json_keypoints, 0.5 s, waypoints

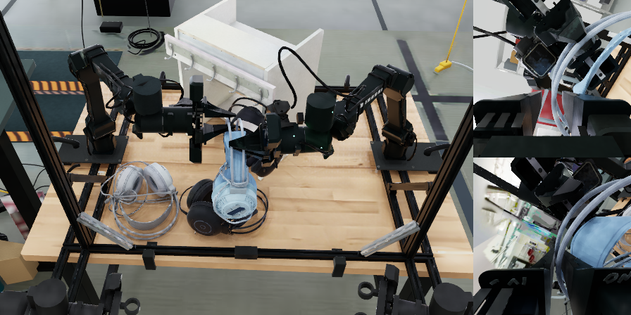R -343 28 391, -10 99 -2, 48 3 -88, 7. L -278 39 401, 11 -99 -8, -31 5 -95, 22. Camera -1018 0 1042, 70 2 -71, 3 -100 0
{"right": {"points": [-330.6, -91.5, 393.7, -349.2, 27.4, 403.2, -336.5, 28.3, 379.8]}, "left": {"points": [-290.9, 157.4, 411.3, -284.7, 39.5, 381.3, -271.6, 37.5, 421.1]}}

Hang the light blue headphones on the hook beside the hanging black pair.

{"right": {"points": [-330.6, -91.7, 393.8, -347.4, 27.3, 400.4, -338.0, 28.0, 382.8]}, "left": {"points": [-290.6, 141.0, 409.7, -282.2, 22.8, 386.2, -273.3, 21.5, 413.2]}}
